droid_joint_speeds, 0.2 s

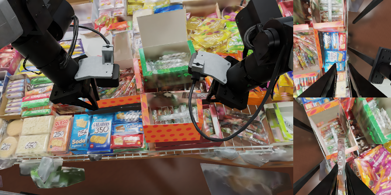R joints 20 101 77 -52 -21 -59, 331 -58 143, 8 41 -91, 99 -15 2, 15. L joints 2 89 76 -82 17 78, 253 201 189, -6 -30 -95, -96 -25 14, 23. Camera 59 1 592, 47 18 -86, 20 -98 -10

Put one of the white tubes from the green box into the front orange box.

[0.39, 0.49, 0.61, -0.22, -0.06, -0.41, 0.89, 0.36, -0.04, 0.07, -0.23, -0.04, 0.37, 0.77]
